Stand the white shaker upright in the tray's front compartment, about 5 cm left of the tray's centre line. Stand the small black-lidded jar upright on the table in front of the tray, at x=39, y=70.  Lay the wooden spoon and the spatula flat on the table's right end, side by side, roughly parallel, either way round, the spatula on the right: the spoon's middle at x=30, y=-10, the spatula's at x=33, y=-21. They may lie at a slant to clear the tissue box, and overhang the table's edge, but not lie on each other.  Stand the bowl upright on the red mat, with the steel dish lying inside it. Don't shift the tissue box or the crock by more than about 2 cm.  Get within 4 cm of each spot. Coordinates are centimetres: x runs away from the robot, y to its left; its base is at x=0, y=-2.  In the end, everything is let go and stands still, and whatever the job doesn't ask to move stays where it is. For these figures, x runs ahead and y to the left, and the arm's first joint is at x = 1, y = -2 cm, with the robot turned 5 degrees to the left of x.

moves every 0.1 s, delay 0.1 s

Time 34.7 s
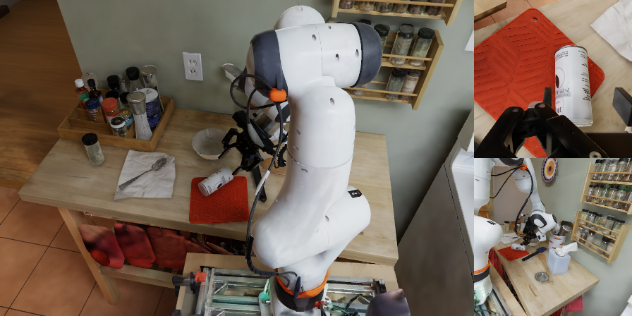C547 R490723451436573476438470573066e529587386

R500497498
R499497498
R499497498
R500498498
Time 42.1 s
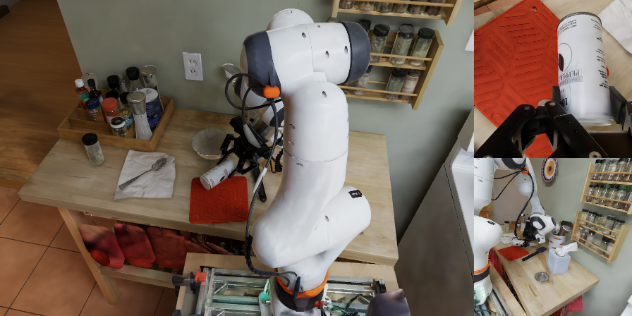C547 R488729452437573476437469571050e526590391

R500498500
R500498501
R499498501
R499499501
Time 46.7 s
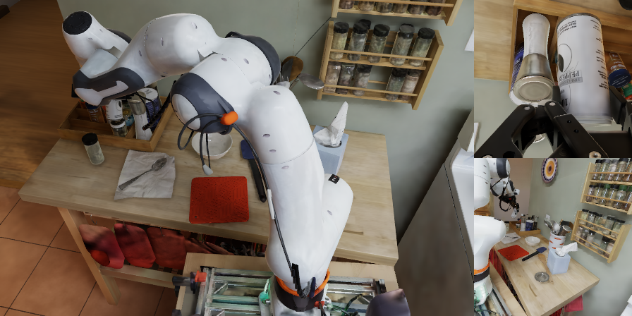C547 R400683496493588547400493498050e493601389

R445529527516486499490
R445530527516486499490
R446531527515486499490
R446532526515486500490
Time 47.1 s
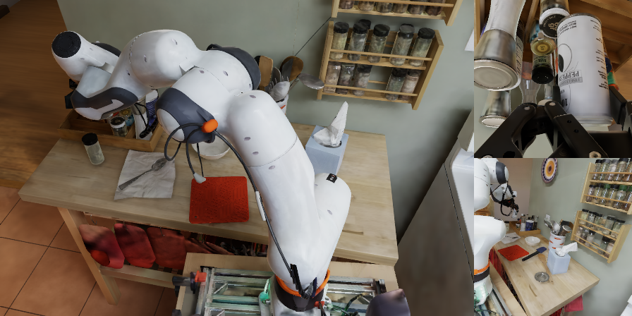C547 R388688503489580559401496487050e484610391

R446533526516486501490
R448533524515486501490
R458529518512489501490
R466531513508491500490
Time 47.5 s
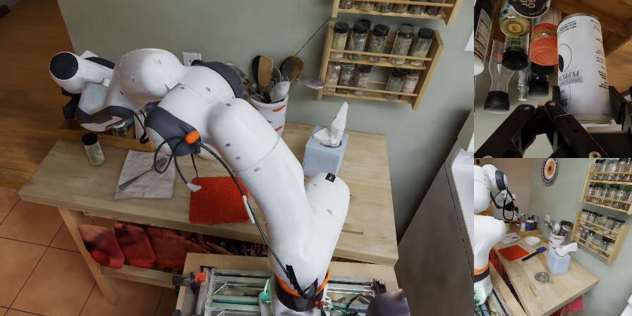C547 R377694510482571568403498476050e477620395

R474531510506493500490
R478531507505494501490
R481530506504494501490
R483529504503494501490
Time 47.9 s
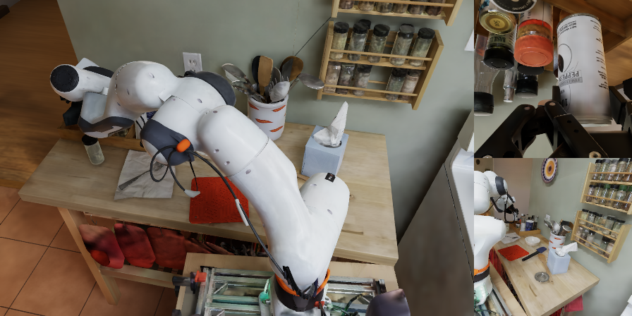C547 R373699513480567571404500473050e474627397

R484527502502495500490
R485525502502495500490
R485524501502495500490
R486524502502495501490
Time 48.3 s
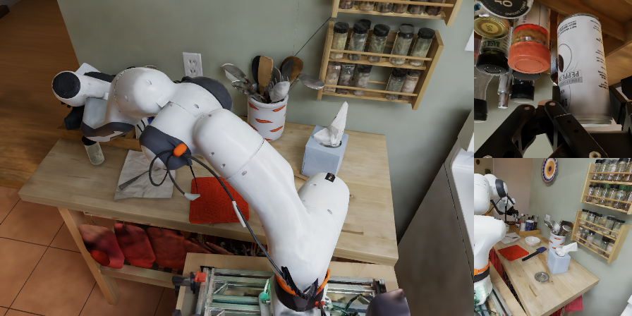C547 R371703515479566572404500471050e472631398

R487524502502495501490
R488522501502495501490
R489520500501496500490
R490517499501496500490
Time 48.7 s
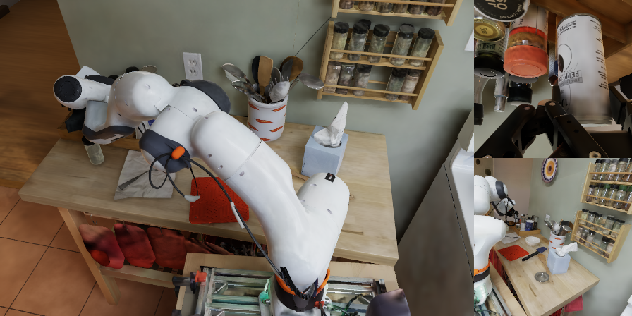C547 R371705516478565573404500471050e471634398

R490516498501496500490
R491515498500496500490
R491516498500496500490
R492515498500496500490
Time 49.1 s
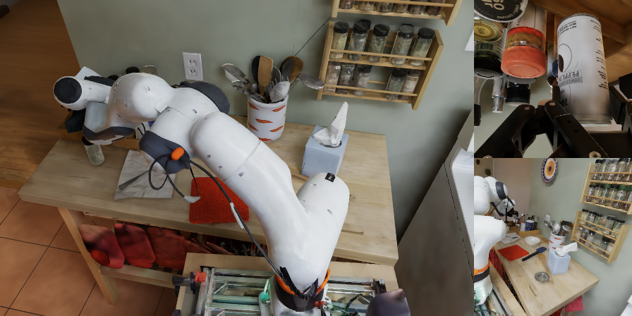C547 R370706516478565573405500470050e471635399

R494511499500497500490
R497505500
hold
R501496502
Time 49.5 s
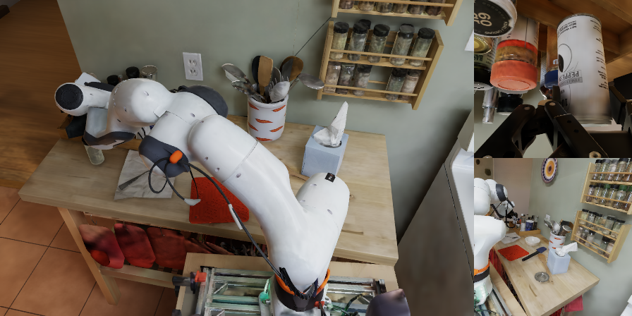C547 R368710515475565572405500468050e470638399

R501496501
R501498500
R501500498
R501501497
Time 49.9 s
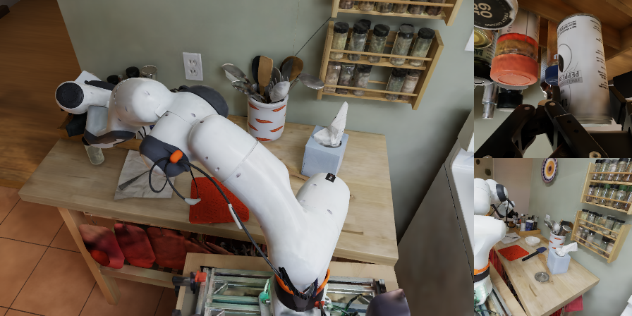C547 R368709516475564573406500467050e470638400

R501501497
R501501497
R501501497
R501501497
R501501497
R501501497
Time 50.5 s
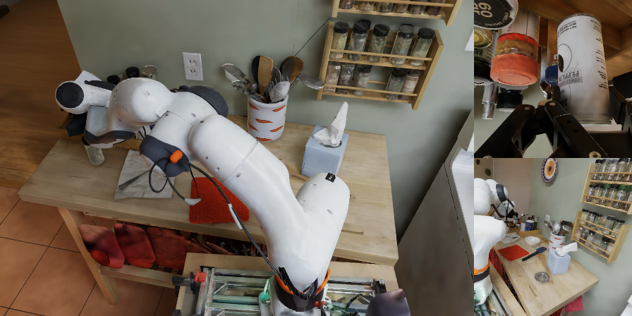C547 R368709516475564573406500467050e470638400

R501501497
R501501498
R501500498
hold
R501499499
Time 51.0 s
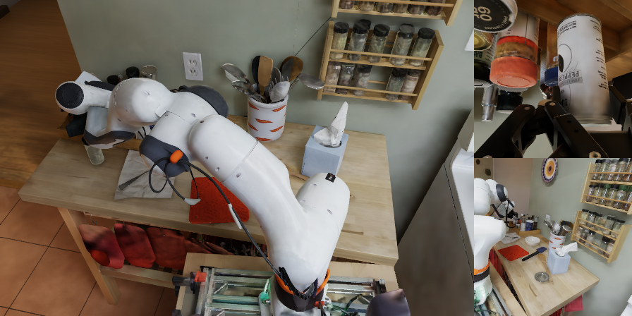C547 R368709515475564572406500467050e470638400

R501499499
hold
hold
hold
hold
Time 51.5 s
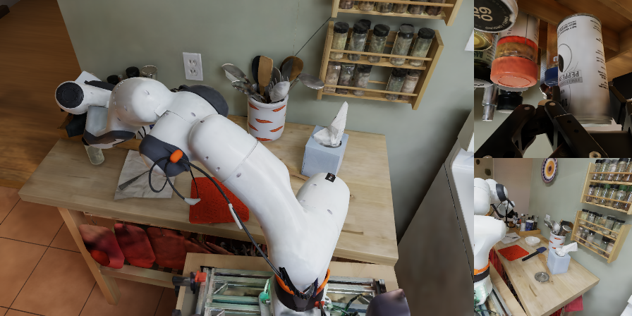C547 R368709515475565572406500467050e470638399

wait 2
R500501500
R500502499
R500503499
R499504499
R499506500
R499507501
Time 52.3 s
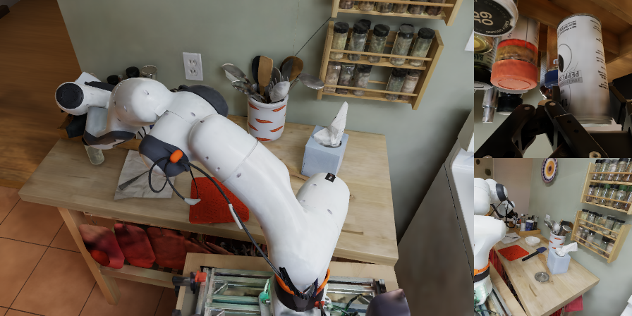C547 R368710514475565572406500467050e470637399

R499509501
R499511502
R498512502
R497513503
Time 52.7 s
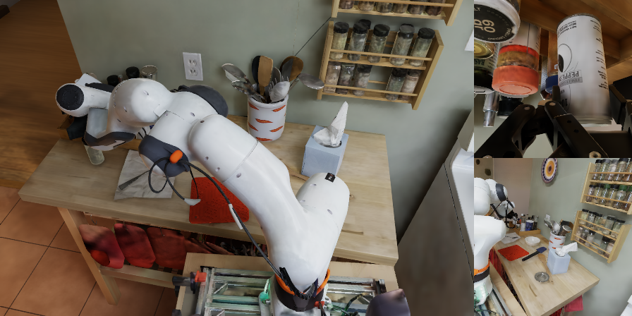C547 R369712514476566571406501467050e470637399

R496514503
R496514504
R496515504
R495518504
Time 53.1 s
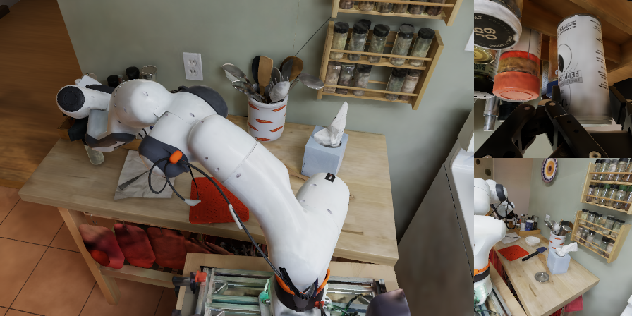C547 R369713514476566571406501467050e470638399

R495521504
R496524504
R496527504
R500500500500500500490
hold
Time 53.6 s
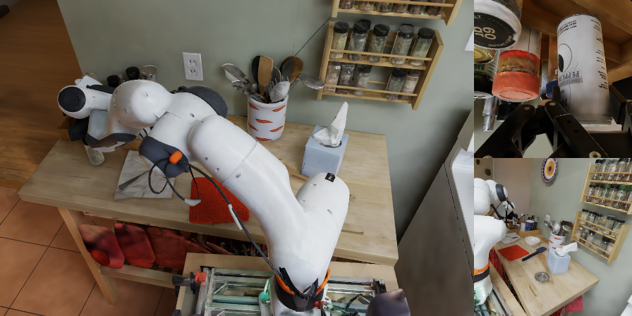C547 R369713514475566571406501467050e470638399

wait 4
R500501501501501501490
R500501502
R500501502
R500502502
R500503502
R500505502
R500507502
R500508502
R500511502
R500514502
R500514502
R500517502
R500520502
R500523502
R500526502
R500529502
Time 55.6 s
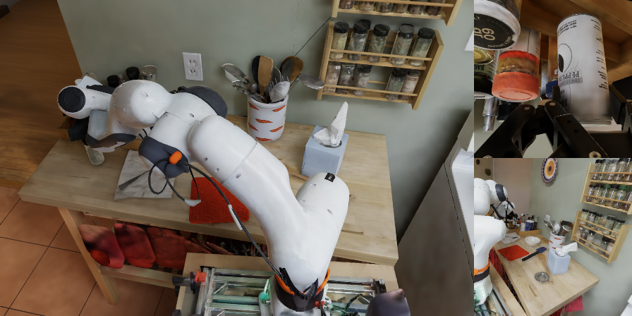C547 R369713514475566571406501467050e470638399

R500500500500500500490
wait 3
R500499500501500500490
R499497501
R499497502
R498498503
R498498503
R498498503
R498498503
R498498503
R498498503
R498498503
R498498503
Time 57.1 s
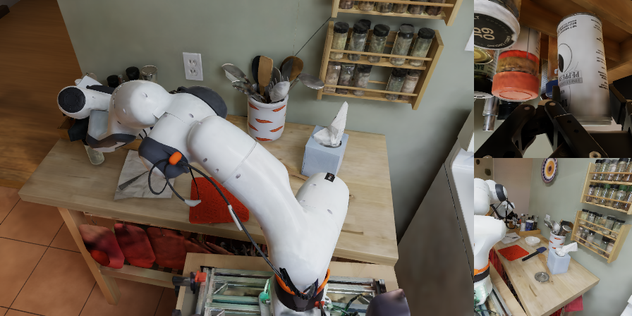C547 R369713514475565572406501467050e470638399

R498499502
R499500502
R499501502
R499502502
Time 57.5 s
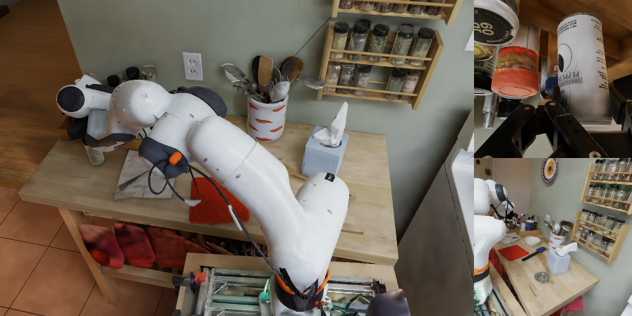C547 R368712514476565572405501467050e470638399

R499502501
R499502501
hold
hold
hold
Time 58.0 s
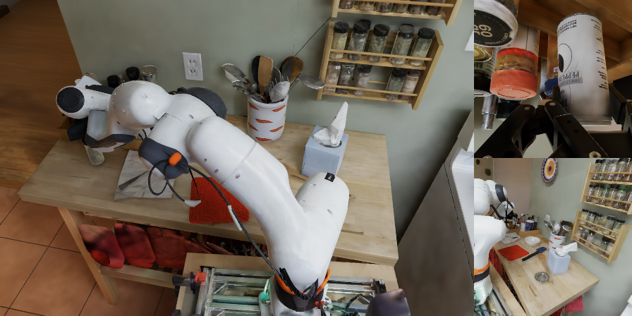C547 R368713514476565572406501467050e470639399

R501499502
hold
hold
hold
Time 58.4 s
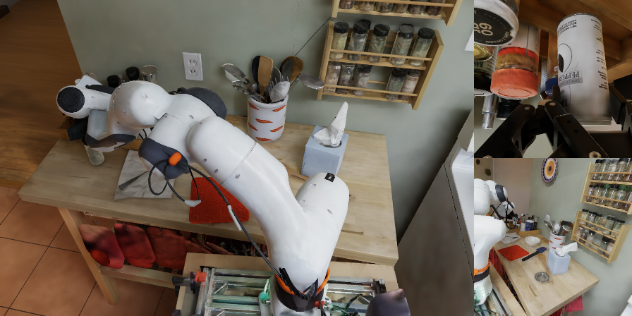C547 R368713515476565572406501467050e470639399

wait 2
R499500499
R499501499
hold
R499502499
R499502499
R499503500
R499503500
R499503500
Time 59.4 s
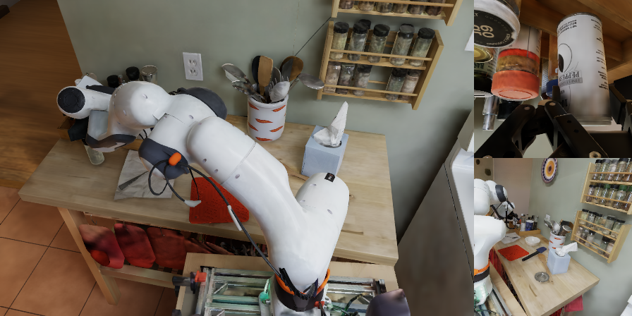C547 R368713515476565572406501467050e470639399

R498503500
R498503500
R498503500
R499504500
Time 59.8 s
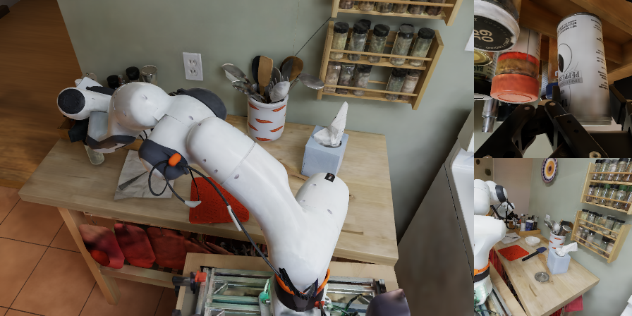C547 R368715515476565572406502467050e470640399

R499504500
R499504501
R498505501
R498505500
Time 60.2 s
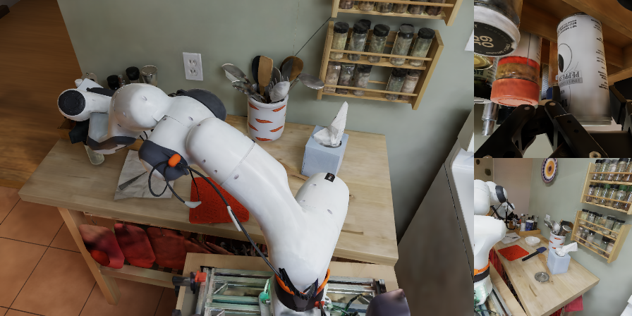C547 R369716515476565572406502467050e469641399

R498506500
R498507500
R497507500501500503490
R497508500501500503490
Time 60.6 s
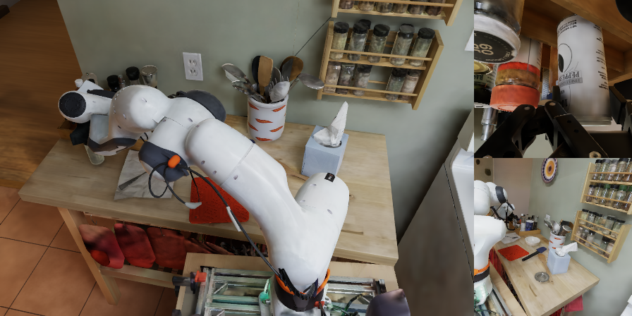C547 R369718515477565572406503467050e469642400

R497508500500500503490
R497508500
R497508500500501503490
R497508500500501503490
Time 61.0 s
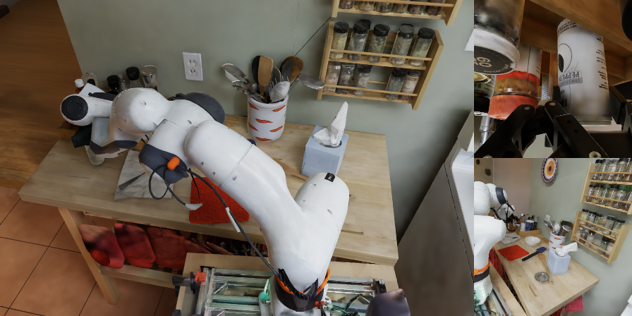C547 R369721515476565572406503466050e469643400

R497508500501501503490
R497508500501501503490
R497505500
R497502500
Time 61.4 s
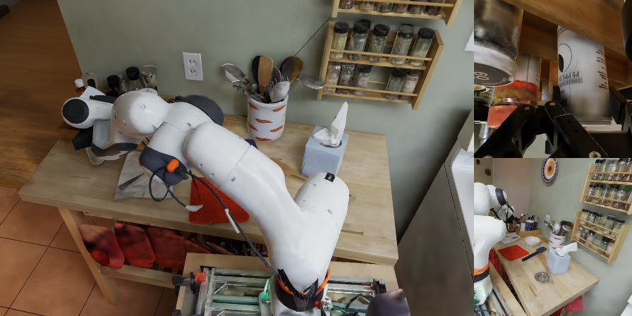C547 R369723515476565572406502467050e468645400

R497501499
R498501499
R498501499
R498501499
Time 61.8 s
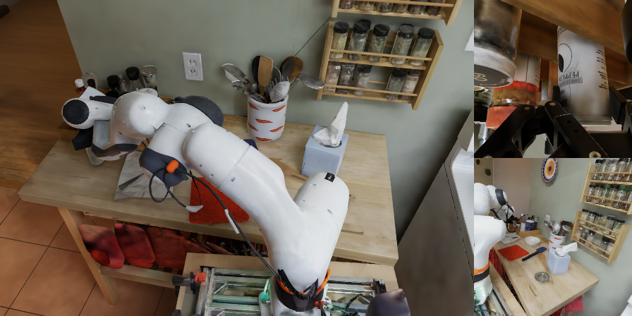C547 R369723515476565572406502467050e468646400

R498501498
R499501498
hold
hold
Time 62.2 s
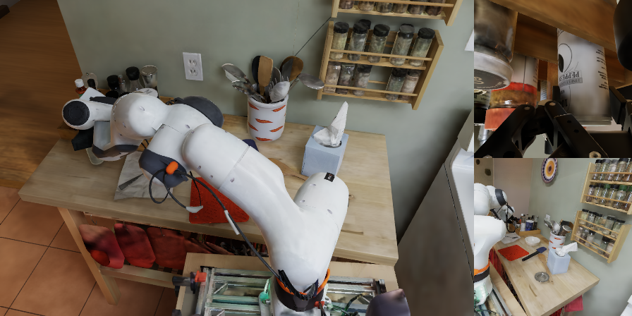C547 R368723515475564573405500468050e468646400

hold
hold
R501501500499499500518
R501501500499499500518
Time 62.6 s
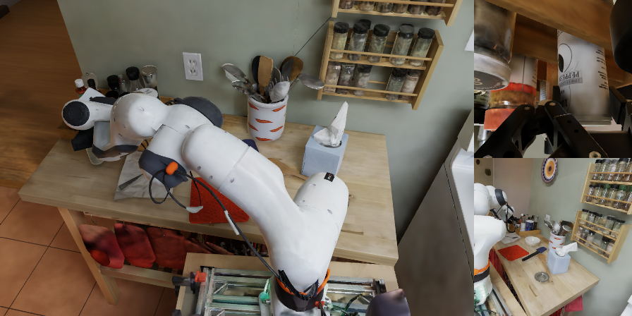C547 R368723515475564573405500468050e468646400

R501501500499500500518
R502501500499500500512
R502501500
R502501500
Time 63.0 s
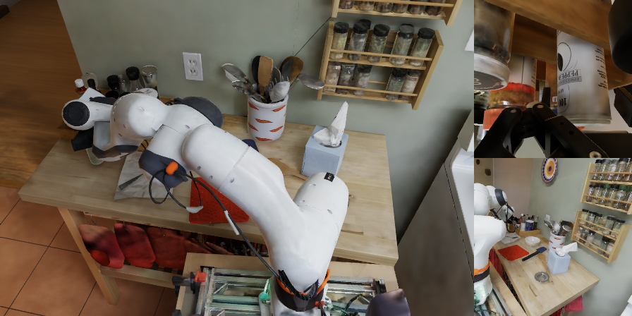C547 R368723515475564573406500467068e468646400

hold
hold
hold
hold
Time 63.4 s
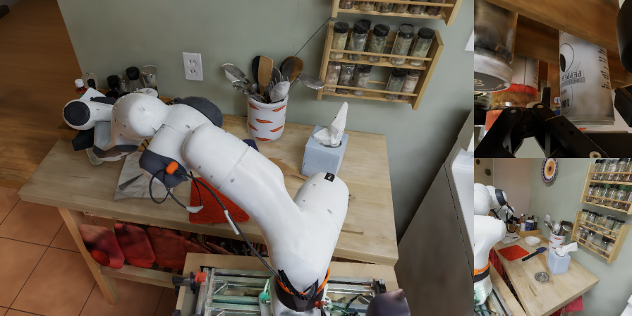C547 R368724515475564573405500468068e468646400

hold
hold
hold
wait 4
R504476492
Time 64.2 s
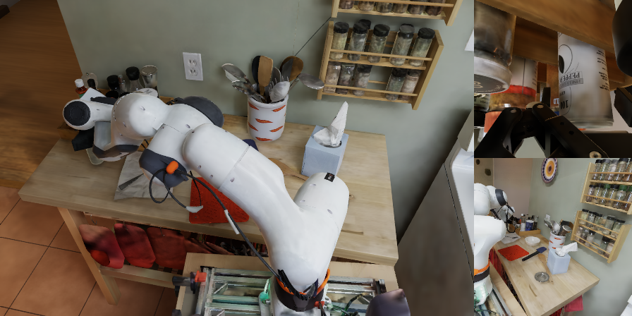C547 R368724515475564572405499467068e468645400

R507455484
R520446471496501495500
R534447458491503491500
R546465452487505487500
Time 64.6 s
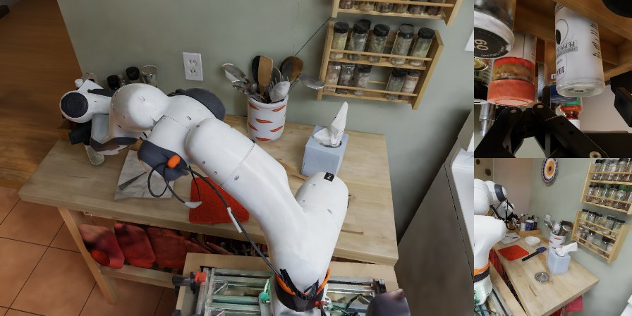C547 R368715513473564572406499466068e469639398

R552483451485506486500
R554496453484507486500
R544504465487506489500
R544507470488505490500
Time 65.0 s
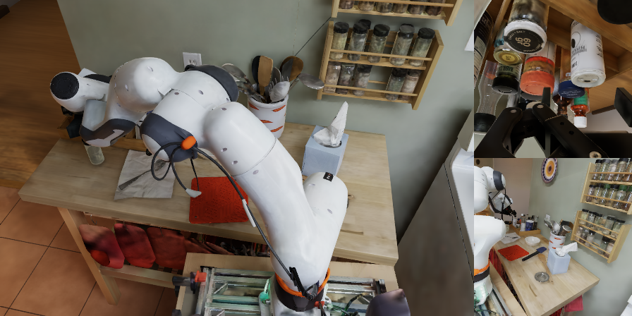C547 R379705500484575564405506469068e476619392

R546507473489505489500
R550507473488505488500
R542504478490505490500
R544503480489505491500
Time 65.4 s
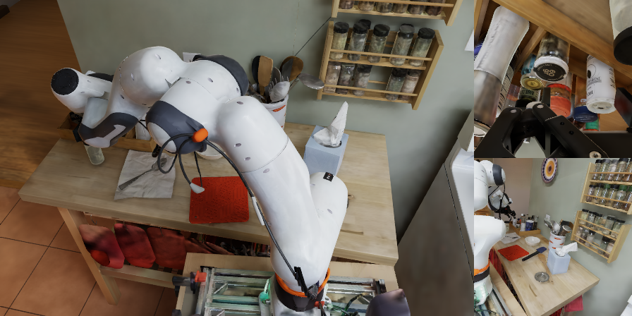C547 R389707492493582557406513470068e481611389

R548505483489505490500
R554507483488505489500
R545505488490505491500
R546506491490505491500
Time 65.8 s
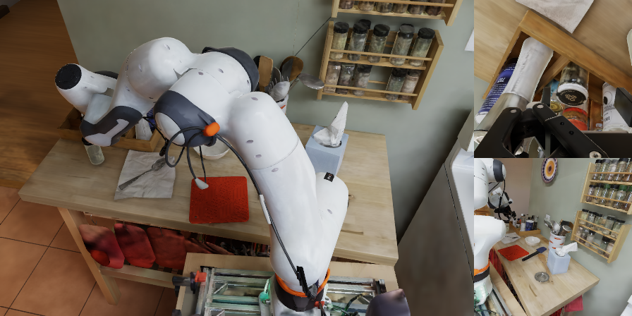C547 R400708486502587550407520469068e485606387

R548507493490506491500
R553510495489507490500
R544508497491506492500
R545508499491506492500
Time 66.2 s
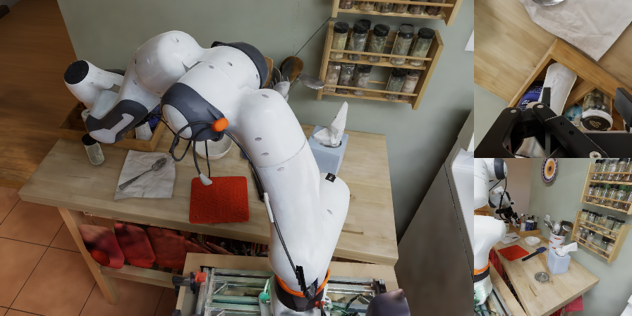C547 R413710484511590542409526469068e489603387

R547508500490507491500
R552509501489507490500
R542506502491507493500
R542506502491507492500
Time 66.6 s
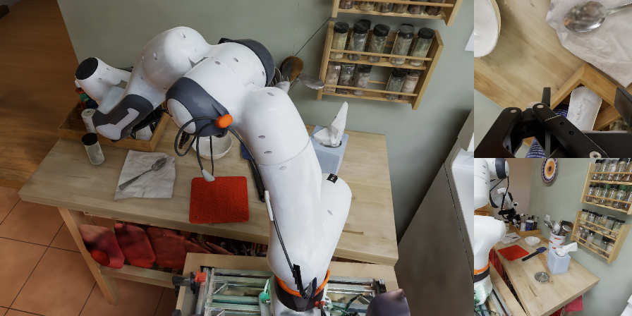C547 R425713483521591535410532469068e491602388

R545506502491507491500
R548507501491507490500
R540505502492506492500
R537504502493506493500
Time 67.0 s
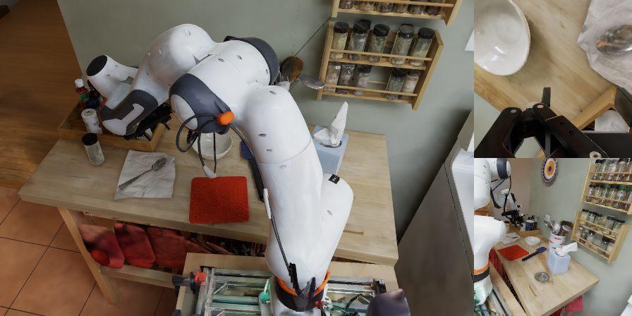C547 R437716483530591527413538469068e493602390

R533503502494506494500
R530502502494506495500
R527501502495506495500
R523500502496506496500
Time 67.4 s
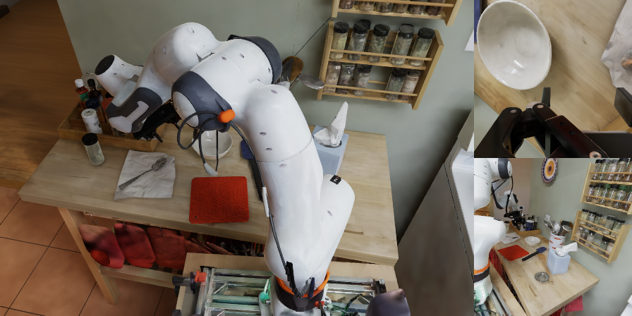C547 R446717484536590522415542468068e494602391

R520500502496506496500
R517500502497506497500
R516500503497506497500
R516500504497506497500
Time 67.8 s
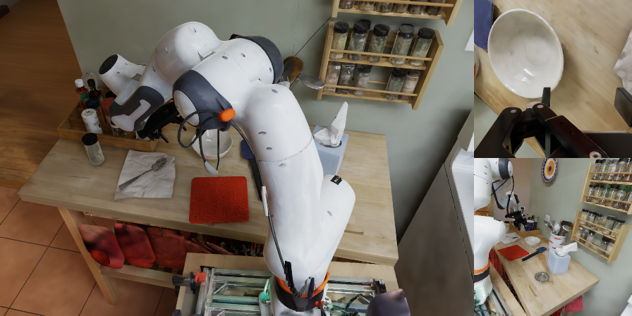C547 R450718483540590520416544467068e495602392

R516501504497506497500
R514501504498506498500
R510500505498506499500
R508500504499505499500
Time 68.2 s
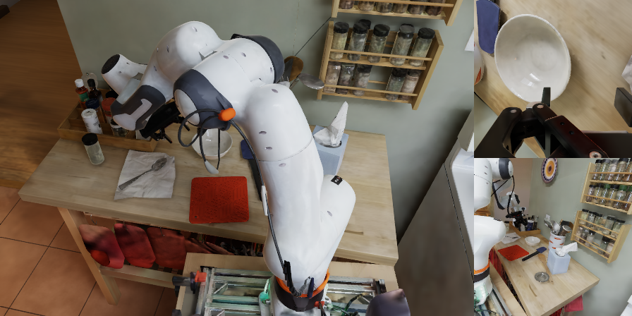C547 R453718483542589518417545467068e495602392

R507500504499505499500
R507500504499505499500
R506500504499505499500
R505500505499505499500
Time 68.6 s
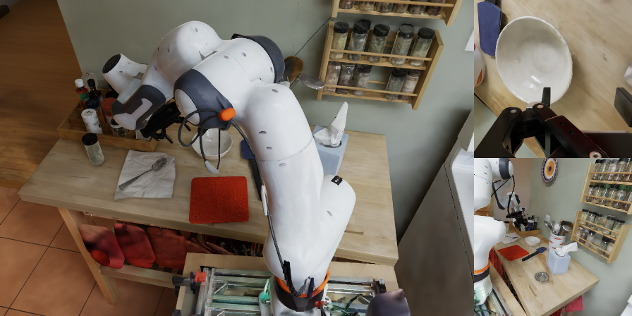C547 R454718483542589517417545468068e495602392

R502499505500503500500
R499500505
R497501503
R497502502
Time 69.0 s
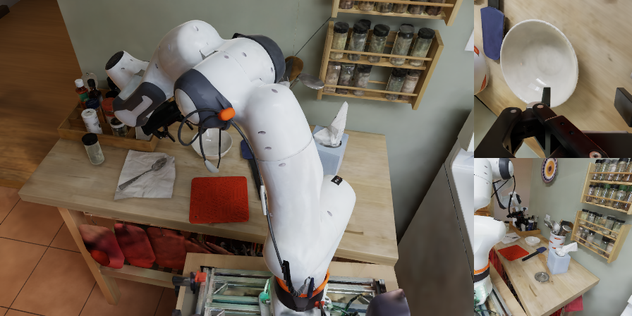C547 R455717484542589515416545470068e495602393

R498502501
hold
hold
hold
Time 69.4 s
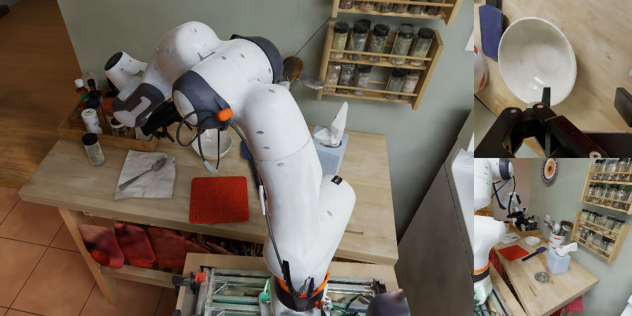C547 R455718484543589515416545470068e494603393

hold
hold
R508512500500500500468
R514525501500500500468
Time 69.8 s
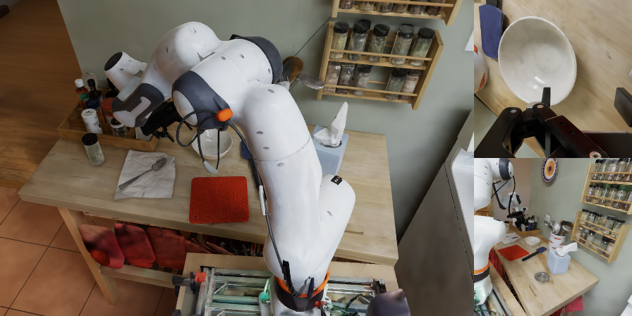C547 R454718484543589515416545470068e494603393

R519534501500500500471
R516532502500500501481
R513531504501499502491
R511526505
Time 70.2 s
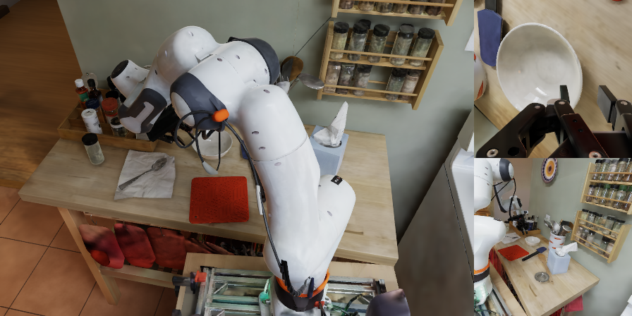C547 R459725484545588513417547470036e493605395

R509523505502499502500
R509520505
R507517504502499502500
R506515504502499502500
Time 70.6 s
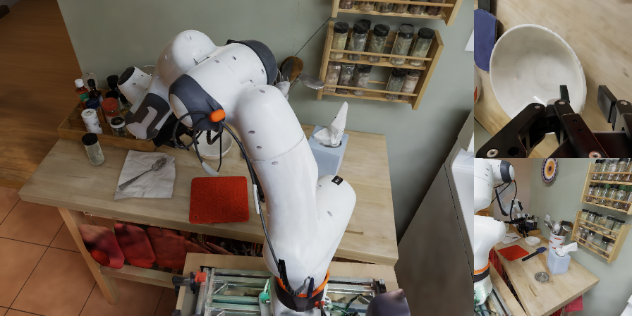C547 R462731485545588513417547470036e492606396

R505514504502499502500
R505513504502499502500
R505513504502499503500
R505513504503499503500
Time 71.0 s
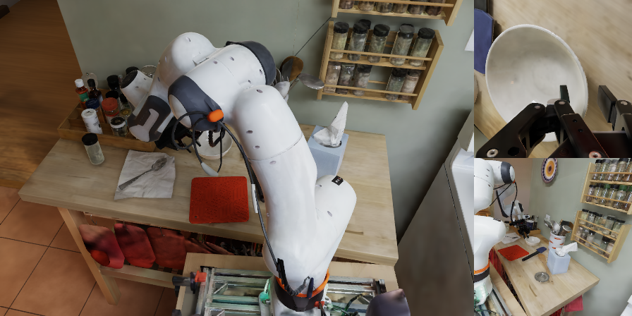C547 R463734485545588512417547470036e491608397

R504510504503499502500
R503507503502499502500
R502505502502499502500
R501504502502499502500
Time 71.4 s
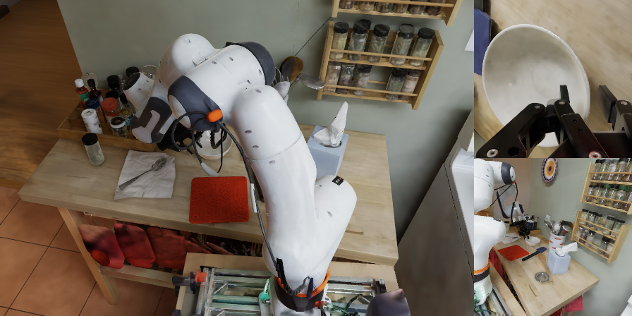C547 R464736486545588512417546470036e491608398

R501504502502499502500
R501504502502499502500
R502504502502499502500
R501503500
